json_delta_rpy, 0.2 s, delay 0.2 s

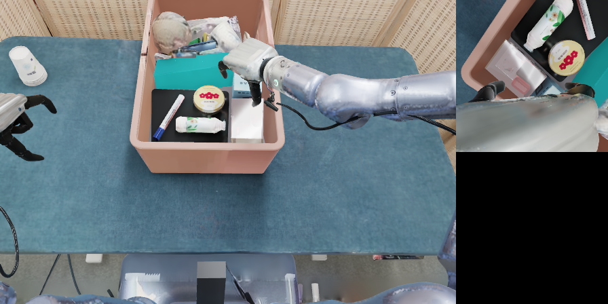R 485 -56 246, -1 4 -100, 74 67 2, 89, tips -2 80 135, -9 153 141, -21 77 98, -34 85 78, -49 82 69. L 341 332 259, 11 -43 -90, 98 -8 16, 89, tips -11 74 138, -1 150 141, 12 80 93, 28 85 80, 45 83 72. Camera 2 7 845, 47 -5 -88, 1 -100 6

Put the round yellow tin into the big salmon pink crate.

{"right": {"position": {"x": -10.0, "y": -21.7, "z": 14.6}, "rotation": {"roll": 0.8, "pitch": -0.1, "yaw": -0.9}, "grip": 0.98}, "left": {"grip": 1.00}}
